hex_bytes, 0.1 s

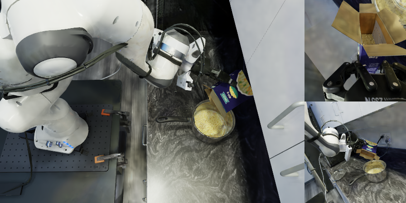R 292 696 452, 88 36 -31, -10 78 62, 40. Camera 938, 0 88 47, 100 0 0

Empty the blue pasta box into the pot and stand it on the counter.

82D7A081187A80191FFE2
